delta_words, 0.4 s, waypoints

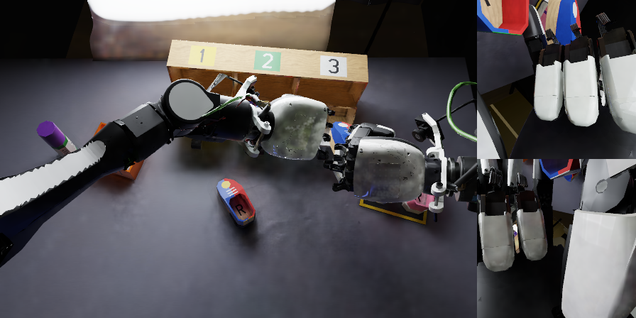R 195 561 255, -13 97 21, 99 13 3, 38, tips 39 103 69, 43 40 74, 22 73 5, 37 71 -9, 48 71 -25. L 79 585 310, 0 100 -7, 99 -1 -10, 37, tips 44 -103 71, 44 -39 74, 22 -72 11, 34 -72 -3, 47 -70 -18. Camera 726, 0 92 40, 100 0 0

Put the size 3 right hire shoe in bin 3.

R down 1 away 1 tipaway 0 close 18t500500500i500500500r500500500 L down 30 away 30 tipaway 0 close 17t500500500
